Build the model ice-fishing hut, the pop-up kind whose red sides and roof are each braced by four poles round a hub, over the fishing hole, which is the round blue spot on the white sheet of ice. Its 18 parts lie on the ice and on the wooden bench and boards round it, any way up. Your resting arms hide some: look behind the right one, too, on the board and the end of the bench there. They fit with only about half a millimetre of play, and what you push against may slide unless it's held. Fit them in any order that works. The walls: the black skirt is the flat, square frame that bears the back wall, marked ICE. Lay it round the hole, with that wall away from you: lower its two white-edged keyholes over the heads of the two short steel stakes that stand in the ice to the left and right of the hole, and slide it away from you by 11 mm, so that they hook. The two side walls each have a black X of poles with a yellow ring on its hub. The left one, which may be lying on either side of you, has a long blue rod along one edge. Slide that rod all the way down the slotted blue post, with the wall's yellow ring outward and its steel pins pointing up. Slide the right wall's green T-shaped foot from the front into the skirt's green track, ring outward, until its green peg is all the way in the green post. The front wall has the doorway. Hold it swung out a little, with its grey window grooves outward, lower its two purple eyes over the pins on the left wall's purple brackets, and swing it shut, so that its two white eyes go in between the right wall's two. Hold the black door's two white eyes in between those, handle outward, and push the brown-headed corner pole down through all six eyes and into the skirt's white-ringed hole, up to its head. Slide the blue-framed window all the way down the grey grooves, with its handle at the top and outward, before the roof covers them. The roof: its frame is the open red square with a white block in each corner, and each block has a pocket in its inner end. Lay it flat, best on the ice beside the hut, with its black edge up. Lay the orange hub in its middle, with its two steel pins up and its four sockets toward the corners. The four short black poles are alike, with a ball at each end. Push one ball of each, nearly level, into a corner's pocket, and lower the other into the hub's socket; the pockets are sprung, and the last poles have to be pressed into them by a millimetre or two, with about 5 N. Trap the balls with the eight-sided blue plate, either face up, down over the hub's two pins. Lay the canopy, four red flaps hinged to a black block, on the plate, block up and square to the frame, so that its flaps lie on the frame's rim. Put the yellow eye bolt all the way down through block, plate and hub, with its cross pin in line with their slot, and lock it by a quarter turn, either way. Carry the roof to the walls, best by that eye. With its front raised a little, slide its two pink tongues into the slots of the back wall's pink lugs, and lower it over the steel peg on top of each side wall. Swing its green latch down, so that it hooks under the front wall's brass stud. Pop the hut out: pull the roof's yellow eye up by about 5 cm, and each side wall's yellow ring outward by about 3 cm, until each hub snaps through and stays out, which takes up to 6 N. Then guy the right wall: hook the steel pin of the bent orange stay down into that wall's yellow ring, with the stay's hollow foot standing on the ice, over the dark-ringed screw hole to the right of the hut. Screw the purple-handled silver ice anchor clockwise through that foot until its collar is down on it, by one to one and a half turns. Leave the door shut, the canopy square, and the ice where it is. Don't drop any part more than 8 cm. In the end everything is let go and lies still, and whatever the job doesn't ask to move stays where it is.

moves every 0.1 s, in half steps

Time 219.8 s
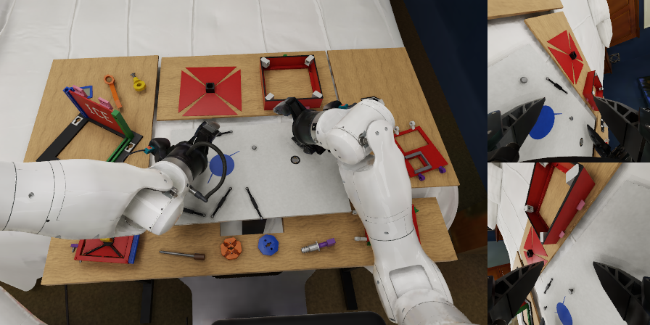C564 R526666357462573557555568451083e581657261 L482659343531554579548420536083e411565271

R514456501 L486454499
R528410501 L474408499
R550386506e558448547 L466404500496486494500e486436423
R564394503e602426539 L460428498490472490500e487460437
R590418500 L460460498487460485500
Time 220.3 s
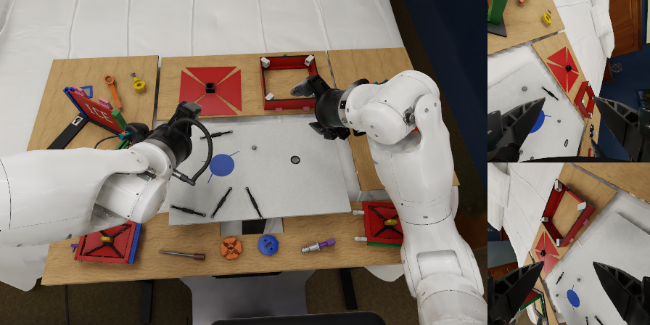C564 R536646356460573556554568450083e592647268 L473642343521557579537420547083e408557258

R600430497 L462480500485452481500
R602436493e591436482 L464492498485450481500
R606436493e585432476 L464490500489450483500
R608438495 L466488502493448484500
R606438495 L464490504495448484500e509510526
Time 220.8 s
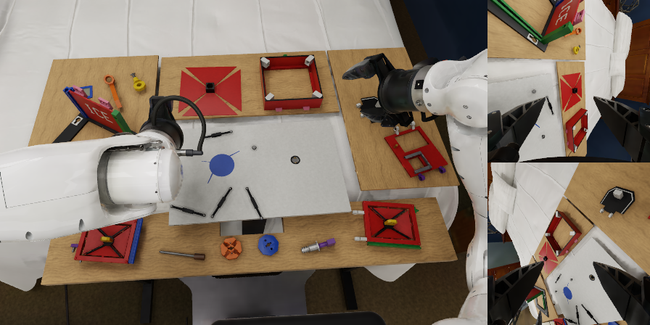C564 R559632354461573556555568451083e610634265 L463639343496564577501423564083e404563259

R604436493e562432467 L464490504497448484500e533476528
R607436491e560426465 L460488504499446488500
R566462497 L460488504500442490500
R524486501 L462490502500442490500e555456531
Re519470483 L460490504503442488500e573436523
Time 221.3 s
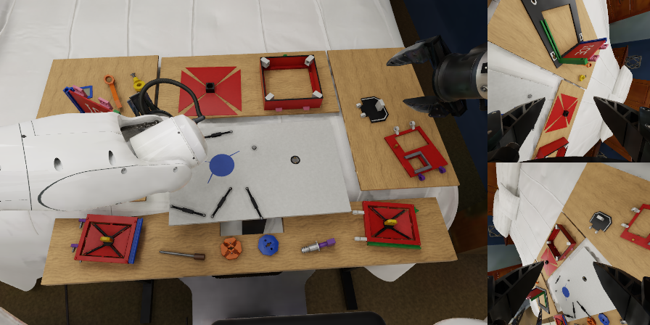C564 R576621353461572557555568451083e621622259 L453638343466569564456428554083e415556267

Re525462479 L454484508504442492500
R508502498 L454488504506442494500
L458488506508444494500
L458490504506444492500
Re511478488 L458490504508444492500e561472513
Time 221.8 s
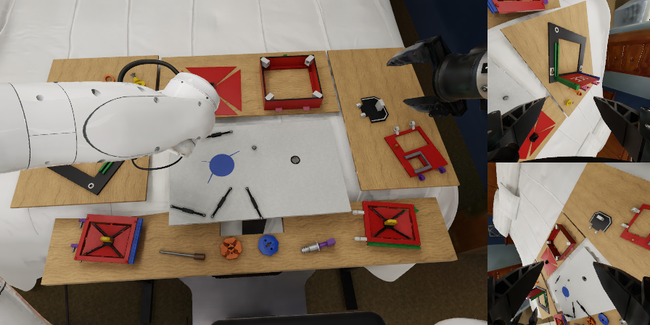C564 R576621352461572557555568451083e623617256 L442636342442570542431430520083e429548272

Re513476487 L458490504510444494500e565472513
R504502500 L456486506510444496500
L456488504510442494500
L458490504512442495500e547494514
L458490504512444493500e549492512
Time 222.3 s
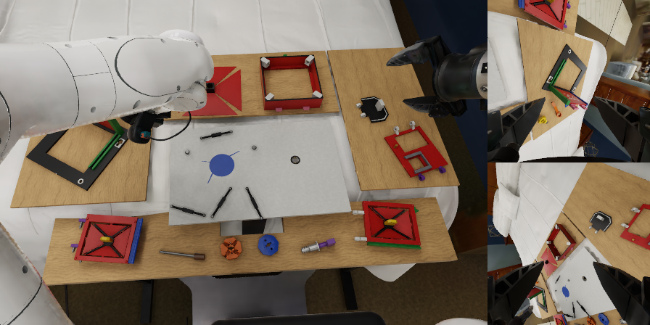C564 R577621352462573557555568451083e625614255 L432634342431571514428435477083e442545277

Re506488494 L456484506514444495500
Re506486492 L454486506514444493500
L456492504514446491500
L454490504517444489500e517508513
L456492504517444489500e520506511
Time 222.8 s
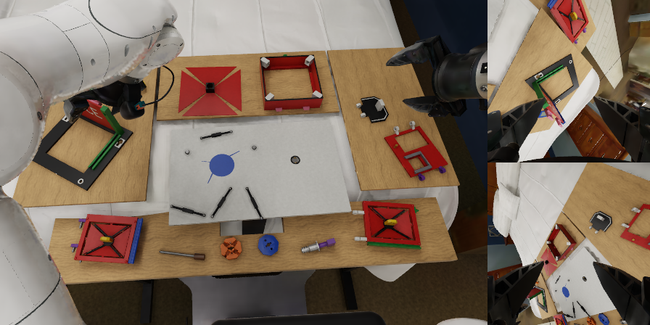C564 R576621353462573557555568451083e626613254 L422632342437577489445446436083e445548280

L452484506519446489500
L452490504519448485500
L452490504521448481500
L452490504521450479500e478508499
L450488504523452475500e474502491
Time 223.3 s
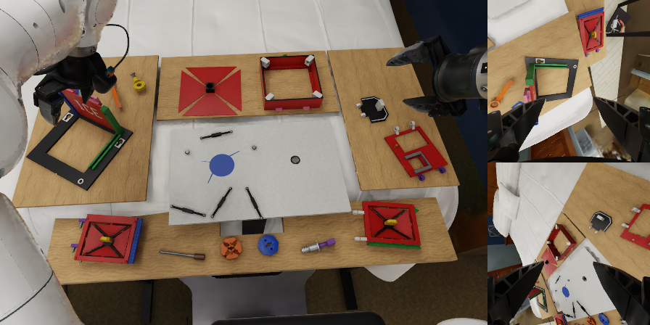C564 R577621352462573557555568451083e626612254 L411630342460589479474467409083e438551280

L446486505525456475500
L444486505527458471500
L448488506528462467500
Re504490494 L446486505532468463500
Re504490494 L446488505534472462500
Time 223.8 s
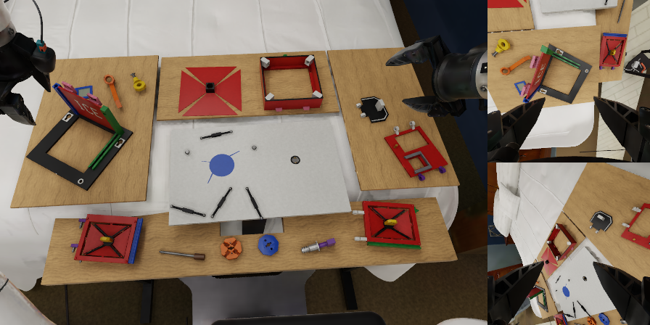C564 R576621353461572557555568451083e626612254 L397628343494600495501495400083e424553273

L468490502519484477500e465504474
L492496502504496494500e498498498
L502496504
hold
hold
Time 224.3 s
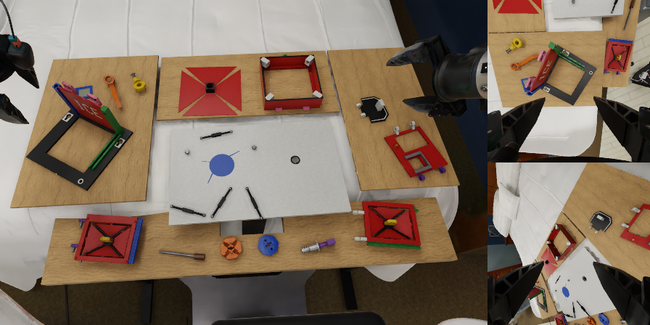C564 R577621352462573557555568451083e626611254 L394627344500600500506500400083e420553270

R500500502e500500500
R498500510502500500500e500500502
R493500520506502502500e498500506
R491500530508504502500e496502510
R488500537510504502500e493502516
